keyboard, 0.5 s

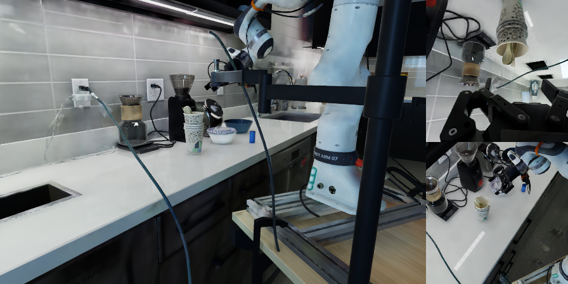R -19 55 1207, -77 59 -25, 33 2 -95, 88. Camera 330, 0 23 97, 100 0 0

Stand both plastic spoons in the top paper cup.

-
